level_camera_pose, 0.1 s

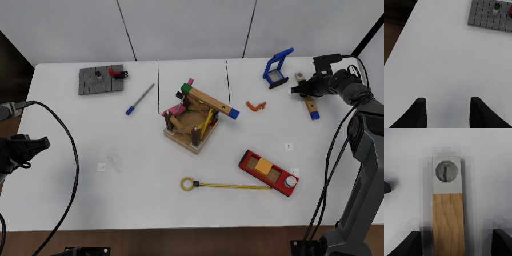R 382 843 547, -8 86 50, 99 0 14, 52. L -381 549 228, -22 72 66, 95 0 32, 32. Camera 861, -2 90 43, 100 2 0
R595711387492586550599500514052 L405637307478572566595500532032

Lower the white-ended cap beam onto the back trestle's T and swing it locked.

R594711387492586550599500516052 L405637307478572566595500532033
